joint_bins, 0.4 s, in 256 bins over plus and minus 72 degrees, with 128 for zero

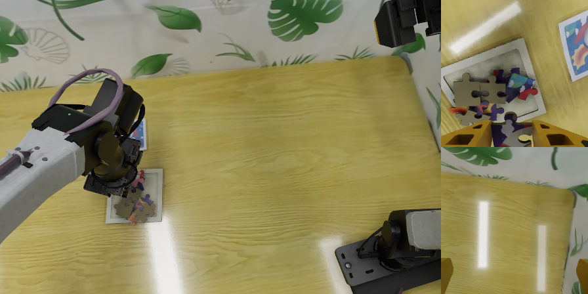R joints -14 78 97 -83 -6 -11, 279 -361 312, 45 0 -89, -2 -100 -1, 94. L joints -37 96 65 -52 -3 -95, 262 128 80, 13 -2 -99, 85 -52 12, 29. Camera -14 23 753, 38 -11 -92, -28 -96 0

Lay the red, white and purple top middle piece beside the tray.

128 128 128 128 128 128 255 121 141 144 123 129 180 69
